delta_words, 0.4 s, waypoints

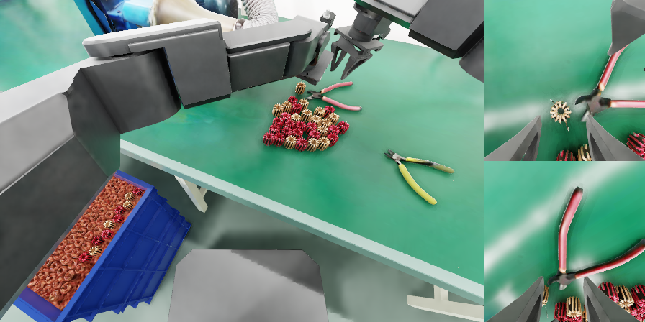R 271 341 482, -11 99 -6, 50 0 -87, 38. L 173 342 462, 31 83 47, 83 1 -56, 44. Base. Camera 407, 0 87 50, 100 0 0

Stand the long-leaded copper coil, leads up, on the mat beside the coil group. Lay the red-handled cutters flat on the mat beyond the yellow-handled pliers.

R right 0 tipaway 0 open 1 L left 1 up 5 tipaway 0 open 1 B500500500
